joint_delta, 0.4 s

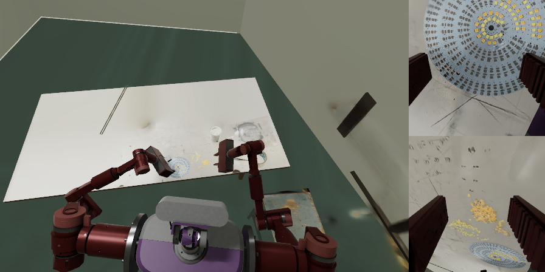R joints 132 -93 -104 -88 27 106 110, 510 -67 53, 25 38 -89, -96 -5 -29, 47. L joints 49 65 -37 -113 -45 88 -14, 450 189 36, 27 -32 -91, -77 -64 0, 71. Camera -92 -26 1171, 56 3 -83, 10 -99 3

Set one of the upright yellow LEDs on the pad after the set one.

R506440469557467446706499 L500500500500500500500499
